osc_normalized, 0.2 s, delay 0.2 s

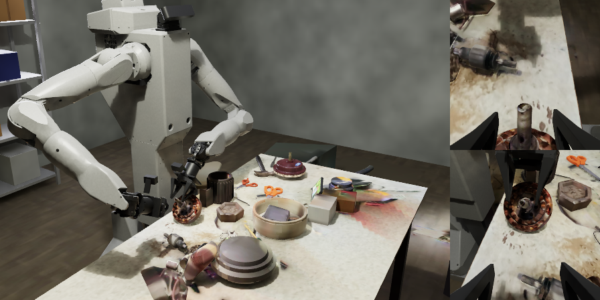R 338 -368 160, -18 88 -43, 98 21 1, 59. L 299 -219 123, 2 -75 -66, -100 -3 0, 50. Camera 1360 -1450 908, -53 78 -34, 83 56 0

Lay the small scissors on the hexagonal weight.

[0.000, 0.000, 0.000, 0.000, 0.000, 0.000, -0.34, 0.004, 0.265, 0.100, 0.041, 0.001, -0.030, -0.12]
